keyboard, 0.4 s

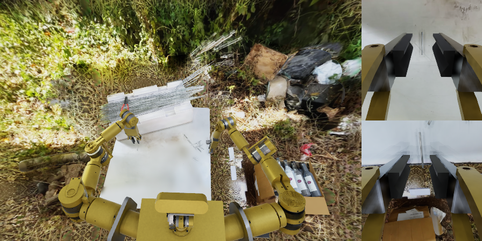R 213 1439 657, -6 100 2, 9 -2 100, 25. L -354 1384 701, 0 100 0, 100 0 -5, 25. Camera 1462, -1 84 54, 100 1 0

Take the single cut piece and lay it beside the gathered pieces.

R> d2 k1 q3 l3
